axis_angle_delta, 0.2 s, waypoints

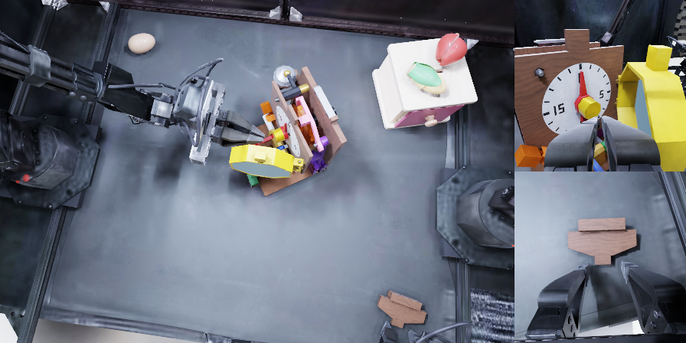R -246 -303 17, 59 -13 -80, -22 -98 0, 40. L 72 15 140, -11 -99 -9, -99 11 0, 0. Camera -128 -18 718, 23 4 -97, 13 -99 -1

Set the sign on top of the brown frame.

right position: 0.5 0.0 -0.4; rotation: -0.23 -0.90 -0.37 0.9; gripper: 4.0
